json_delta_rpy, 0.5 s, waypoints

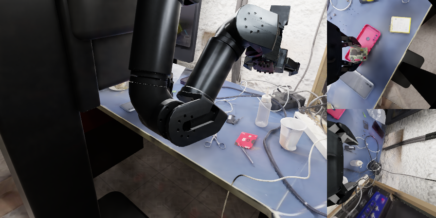R 354 -340 233, 78 18 -59, 25 -97 3, 107. L 224 7 43, 1 -1 -100, -47 88 -1, 46. Camera -393 -602 516, 62 60 -51, 70 -72 0

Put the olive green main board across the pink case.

{"left": {"position": {"x": 12.8, "y": 7.6, "z": -5.4}, "rotation": {"roll": 0.3, "pitch": 0.1, "yaw": -20.2}, "grip": 0.38}}
